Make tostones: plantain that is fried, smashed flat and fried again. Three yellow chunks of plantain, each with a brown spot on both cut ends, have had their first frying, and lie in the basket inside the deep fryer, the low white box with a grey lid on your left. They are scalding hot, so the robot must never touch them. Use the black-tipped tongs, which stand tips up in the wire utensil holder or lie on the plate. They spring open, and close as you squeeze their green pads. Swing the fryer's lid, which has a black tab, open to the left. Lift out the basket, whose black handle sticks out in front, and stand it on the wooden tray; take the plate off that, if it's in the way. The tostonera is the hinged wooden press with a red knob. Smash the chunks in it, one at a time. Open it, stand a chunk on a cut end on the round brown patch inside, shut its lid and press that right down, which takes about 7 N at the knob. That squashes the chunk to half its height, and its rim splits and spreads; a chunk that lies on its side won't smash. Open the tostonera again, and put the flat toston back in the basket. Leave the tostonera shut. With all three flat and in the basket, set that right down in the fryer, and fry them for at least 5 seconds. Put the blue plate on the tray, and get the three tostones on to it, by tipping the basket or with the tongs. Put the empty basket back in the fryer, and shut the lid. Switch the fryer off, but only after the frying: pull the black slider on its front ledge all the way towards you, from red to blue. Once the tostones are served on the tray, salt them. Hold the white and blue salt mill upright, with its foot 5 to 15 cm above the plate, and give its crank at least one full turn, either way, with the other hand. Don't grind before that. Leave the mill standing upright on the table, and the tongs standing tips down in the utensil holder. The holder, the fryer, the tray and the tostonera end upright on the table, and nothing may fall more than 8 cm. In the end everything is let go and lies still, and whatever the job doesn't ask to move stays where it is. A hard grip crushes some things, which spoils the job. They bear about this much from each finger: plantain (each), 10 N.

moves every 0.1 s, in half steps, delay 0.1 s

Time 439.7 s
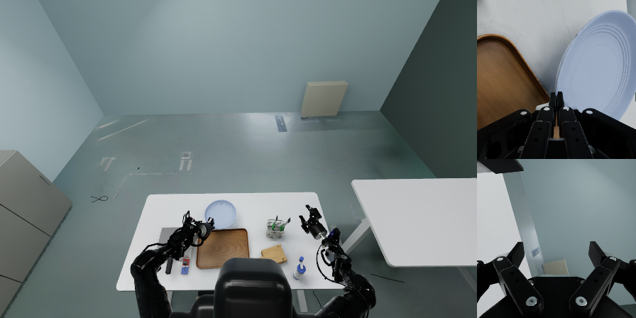C546 R585763404466509594526405519088e606722293 L456791392525582551537443573004e407713314

L506502562500482500496e558496533
L507498573500480500496e574496539
L511494549503490500496
L511518525503496500496
L508540515500496500496
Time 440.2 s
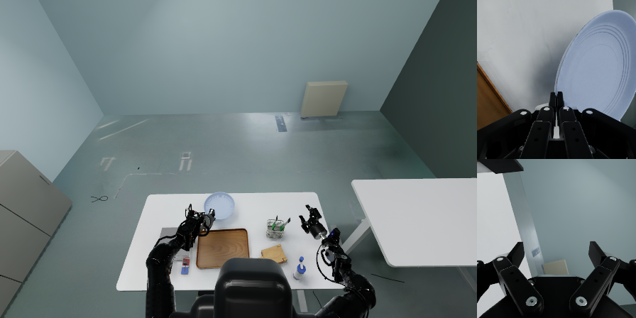C546 R585763404466509594526405519088e606722293 L456792405519582554527442577004e419714319

L505546509
L509538508498498499496
L505522504
L506520499
L504520498
